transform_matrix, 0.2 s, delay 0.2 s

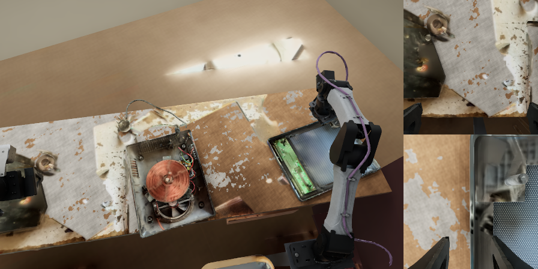R 490 -581 35, 4 -34 -94, -97 -22 4, 35. L 274 445 298, 45 -1 -89, 1 -100 2, 90. Camera 5 -1 951, 46 -7 -88, -14 -99 0
right matrix: 0.223 -0.974 0.043 0.490 -0.915 -0.224 -0.335 -0.581 0.336 0.035 -0.941 0.035; gripper: 0.035
left matrix: 0.892 0.012 0.451 0.274 0.018 -1.000 -0.009 0.445 0.451 0.017 -0.892 0.298; gripper: 0.090

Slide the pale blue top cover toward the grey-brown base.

right matrix: 0.225 -0.974 0.039 0.490 -0.915 -0.224 -0.335 -0.584 0.335 0.040 -0.941 0.021; gripper: 0.030
left matrix: 0.892 0.012 0.451 0.274 0.018 -1.000 -0.010 0.445 0.451 0.017 -0.893 0.298
